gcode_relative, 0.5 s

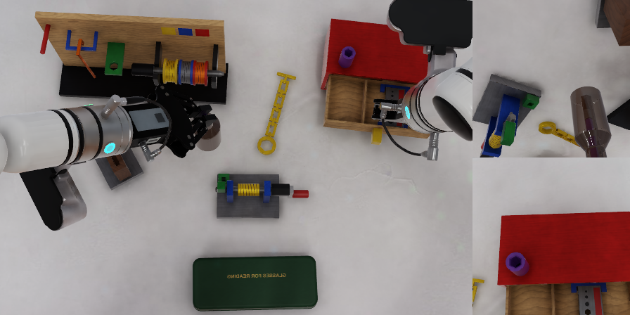R 455 -167 77, 26 -1 -96, -5 -100 -1, 34. L 429 84 101, 37 -64 -67, 86 51 -1, 7. Camera 157 26 916, 26 2 -96, 7 -100 0

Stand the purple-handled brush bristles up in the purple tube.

T1 G91 G1 X-0.2 Y-0.2 Z-0.4 A-7.1 B2.1 C26.2 S19.7
T2 G91 G1 X0.0 Y0.0 Z0.0 A0.0 B0.0 C0.0 S0.0
